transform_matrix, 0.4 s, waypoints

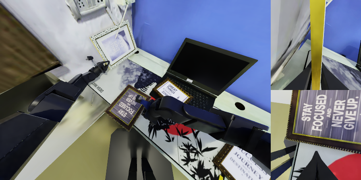R 324 -14 48, 3 48 -87, 88 -43 -21, 0. L 727 242 63, 77 -63 7, -59 -67 44, 15. Base. Camera 219 25 494, 50 1 -86, 0 -100 -1
right matrix: 0.482 0.876 0.027 0.324 0.761 -0.433 0.483 -0.014 0.435 -0.213 -0.875 0.048; gripper: 0.000
left matrix: 0.235 -0.589 0.773 0.727 0.384 -0.675 -0.631 0.242 0.893 0.445 0.068 0.063; gripper: 0.015
base: 0.000 0.000 0.000

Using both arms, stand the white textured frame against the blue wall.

right matrix: 0.491 0.871 0.021 0.324 0.757 -0.438 0.484 -0.013 0.431 -0.221 -0.875 0.047
left matrix: 0.240 -0.574 0.783 0.727 0.377 -0.688 -0.620 0.236 0.894 0.444 0.051 0.067; gripper: 0.000
